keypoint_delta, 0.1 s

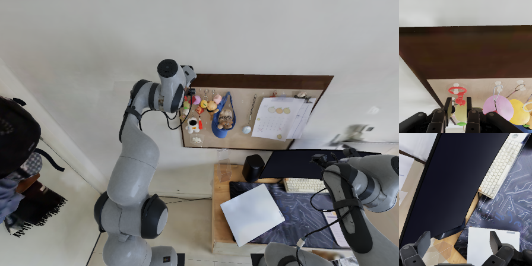R 571 704 416, -1 87 49, 42 45 -79, 90. L -90 470 753, 6 72 69, 100 1 -9, 26. Camera 1153, -1 71 70, 100 2 0

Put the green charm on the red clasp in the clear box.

R500500500 L502506506505497503496497503
